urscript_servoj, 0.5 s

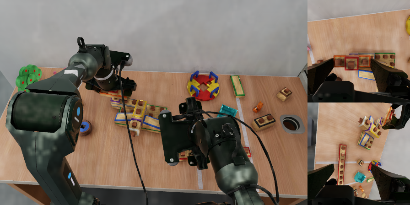R joints 11 51 -35 0 50 -91, 202 -106 142, 46 10 -88, 86 21 47, 99. L joints -4 100 -67 -3 47 8, 374 128 83, 26 -5 -96, -16 -99 1, 95. Camera -112 -31 712, 58 3 -81, 6 -100 0
servoj([0.1943, 0.8852, -0.6029, -0.0069, 0.8765, -1.5935]) # right
rq_move(2) # right
servoj([-0.0691, 1.7457, -1.1676, -0.0601, 0.8282, 0.1400]) # left
rq_move(12) # left

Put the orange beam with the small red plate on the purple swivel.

rq_move(0) # right
servoj([-0.0691, 1.7596, -1.1451, -0.0622, 0.7915, 0.1437]) # left
rq_move(117) # left
